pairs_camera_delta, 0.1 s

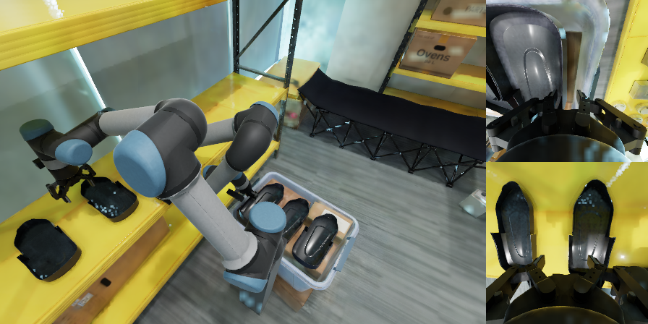R -611 114 852, -4 73 68, 51 -57 64, 85. L 44 185 1240, 32 51 79, -77 -34 53, 40. Camera 848, 0 -69 -72

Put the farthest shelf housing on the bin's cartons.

R: rotation rx=+0.0 ry=-0.1 rz=+0.1 grip=+1 | L: position x=+0 y=-31 z=-32 rotation rx=+0.0 ry=+0.1 rz=-0.1 grip=+40
